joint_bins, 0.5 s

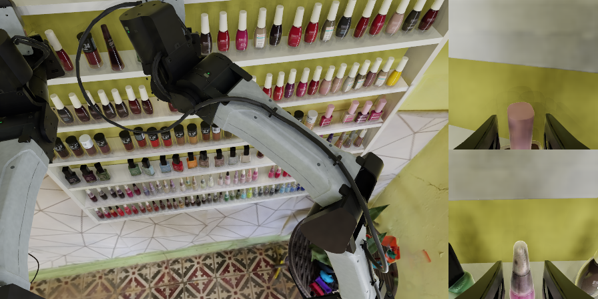R joints 46 120 136 -35 44 15, 472 67 351, 97 -1 -23, -1 -100 -1, 31. L joints 6 86 81 3 -9 -1, 485 332 362, 96 27 -2, 27 -96 1, 35. Camera -28 40 677, 57 -9 -82, -15 -99 0

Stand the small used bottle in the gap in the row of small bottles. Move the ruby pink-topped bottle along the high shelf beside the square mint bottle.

128 128 128 128 128 128 81 128 128 128 128 128 128 87
